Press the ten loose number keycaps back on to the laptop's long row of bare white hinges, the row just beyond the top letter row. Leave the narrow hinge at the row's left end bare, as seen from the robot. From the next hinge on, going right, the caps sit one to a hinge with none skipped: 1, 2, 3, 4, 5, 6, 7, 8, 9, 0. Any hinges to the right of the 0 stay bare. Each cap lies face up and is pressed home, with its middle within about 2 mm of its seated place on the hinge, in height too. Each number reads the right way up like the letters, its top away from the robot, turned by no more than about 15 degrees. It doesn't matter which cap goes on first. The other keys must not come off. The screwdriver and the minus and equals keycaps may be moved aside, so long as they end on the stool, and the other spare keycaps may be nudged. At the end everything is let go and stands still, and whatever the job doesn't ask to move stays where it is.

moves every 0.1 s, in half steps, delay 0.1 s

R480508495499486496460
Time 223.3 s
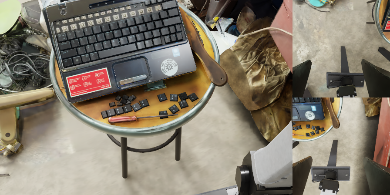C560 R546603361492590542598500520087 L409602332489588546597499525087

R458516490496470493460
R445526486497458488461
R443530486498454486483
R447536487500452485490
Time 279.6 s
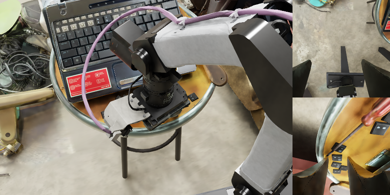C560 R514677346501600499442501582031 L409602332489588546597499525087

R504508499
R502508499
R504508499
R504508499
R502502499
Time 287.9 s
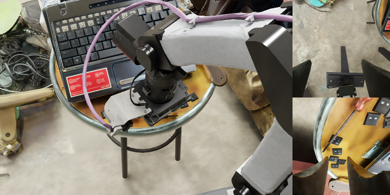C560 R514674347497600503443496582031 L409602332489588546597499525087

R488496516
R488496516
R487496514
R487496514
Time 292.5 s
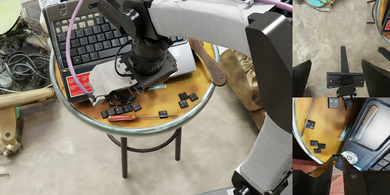C560 R507660358495599511449488585015 L409602332489588546597499525087

R465426602525528510500
R471440588521526509500
R474444581520524507500
R484456558516518506500
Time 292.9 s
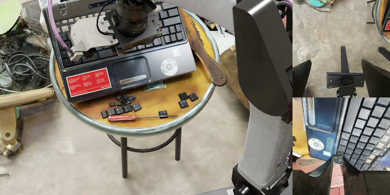C560 R500650374493597522459477588015 L409602332489588546597499525087

R483464560516518506500
R482468565516518506500
R477470570517518508500
R481472561517516508500
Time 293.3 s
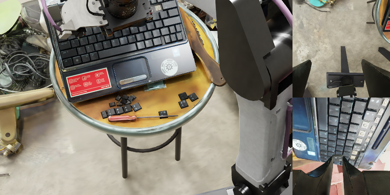C560 R497648383493596528465471589015 L409602332489588546597499525087

R487472545514514507500
R491480537512512507500
R493488535512512507500
R492492533512512507500
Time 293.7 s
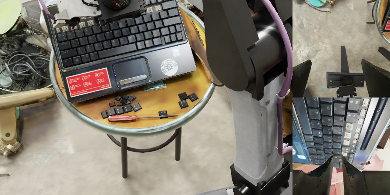C560 R495648388493595532469468590015 L409602332489588546597499525087

R494492531512512507500
R494490526512510505500
R497486521510508506500
R500492516507508504500
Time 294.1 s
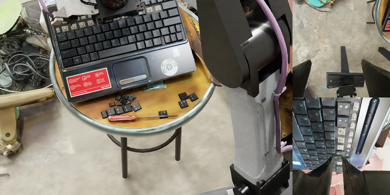C560 R493650391493594535472465589015 L409602332489588546597499525087

R502496514507506504500
R503500512505506503500
R506502507502506501500
R507502504502506501500
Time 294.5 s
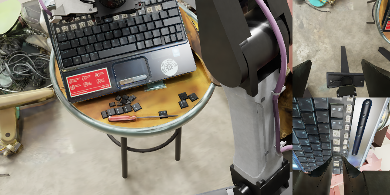C560 R492650393492593537473462589015 L409602332489588546597499525087

R507500504502506501500
R509498502502506501500
R509496502502506501500
R509496502502506501500
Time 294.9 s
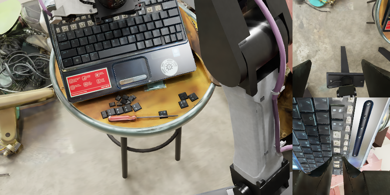C560 R492651393492593537473463589015 L409602332489588546597499525087

R507494502
R505494503
R502492501
R500492500
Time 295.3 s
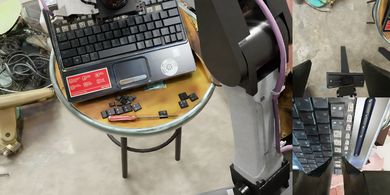C560 R493651393493593537475462589015 L409602332489588546597499525087

R500492500
R498492501
R498492501
R498492501
R498492501
R498492501
R500492500
R498492501
R498494501
hold
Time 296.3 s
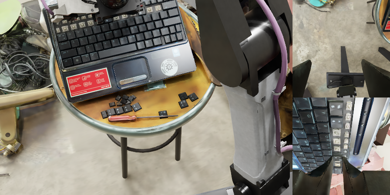C560 R493650393492592538476462589015 L409602332489588546597499525087

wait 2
R500506500498500499500
R500514500
R500522500495500497500
R500528500495500495500
R500530500493500496500
R499530498492500494500
R499532498492500494500
R500530500493500496500
R502540499492500494500
R502546499490500494500
R504552499490500492500
R504556499490500492500
R505558497488500493500
R509558496488500493500
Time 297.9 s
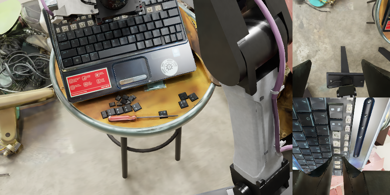C560 R493652393493593537476462589015 L409602332489588546597499525087

R509558496488500493500
R507554496488500493500
R507548494488500495500
R505546495490500494500
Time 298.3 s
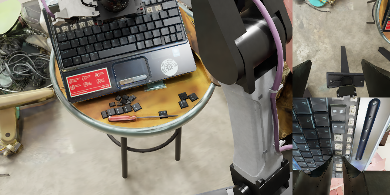C560 R494654393493593537476463590015 L409602332489588546597499525087

R505546495490500494500
R506546492488500495500
R506546492488500495500
R506544492490500494500
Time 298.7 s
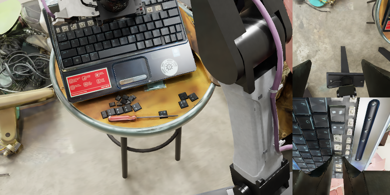C560 R493654394493593537476463590015 L409602332489588546597499525087

R508538492490500494500
R510534489490500494500
R508532490490500494500
R505516495495500497517
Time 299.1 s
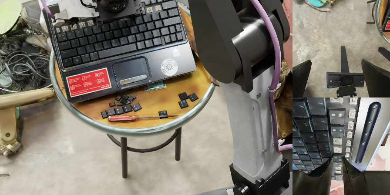C560 R493655394493593537476463590015 L409602332489588546597499525087

R500500500500500500517
R500500500500500500512
hold
R498488499502500501500
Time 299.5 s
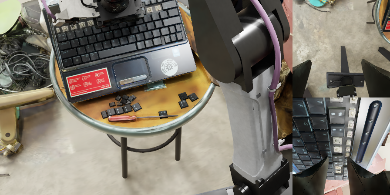C560 R494655394494593537476463590031 L409602332489588546597499525087

R498474499505500505500
R498448499510500508500
R498420499516498512500
R498422469509496510500
R501430440502492508500
R501448425495490503500
R492470415490488503500
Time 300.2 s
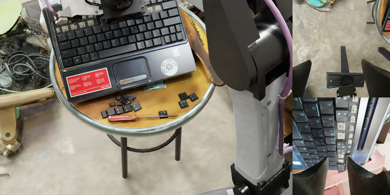C560 R496650390493593537476463589031 L409602332489588546597499525087

R487484410488486503500
R489488412488486503500
R488492414488488503500
R488496414488488503500
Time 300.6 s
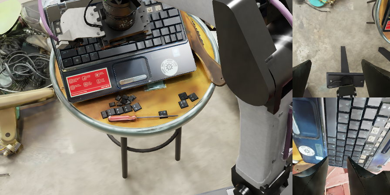C560 R497652376495596528469472591031 L409602332489588546597499525087

R488500416488488503500
R488506416486488504491
R487510419486488504491
R487512421486488504494
